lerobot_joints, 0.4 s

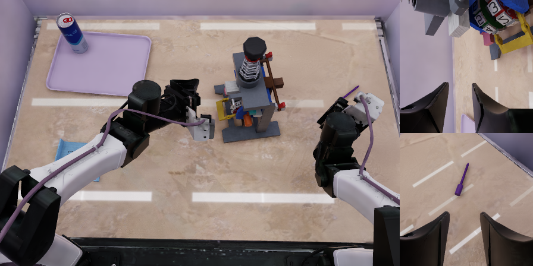R joints 6 85 29 36 37 18, 380 -361 99, 80 -53 -29, -57 -81 -9, 41. L joints -32 96 56 19 22 75, 412 23 166, 56 -75 -34, -51 1 -86, 30. Camera 1 -10 907, 37 3 -93, 2 -100 -2
{"right_j1.pos": 6.2, "right_j2.pos": 85.1, "right_j3.pos": 29.3, "right_j4.pos": 35.6, "right_j5.pos": 37.2, "right_j6.pos": 18.0, "right_grip.pos": 49, "left_j1.pos": -31.9, "left_j2.pos": 96.3, "left_j3.pos": 56.0, "left_j4.pos": 19.1, "left_j5.pos": 21.6, "left_j6.pos": 74.9, "left_grip.pos": 35}

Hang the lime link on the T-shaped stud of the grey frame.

{"right_j1.pos": 5.5, "right_j2.pos": 101.6, "right_j3.pos": 43.8, "right_j4.pos": 30.9, "right_j5.pos": 46.4, "right_j6.pos": 21.4, "right_grip.pos": 42, "left_j1.pos": -31.1, "left_j2.pos": 95.3, "left_j3.pos": 64.5, "left_j4.pos": -1.8, "left_j5.pos": 17.0, "left_j6.pos": 65.5, "left_grip.pos": 34}
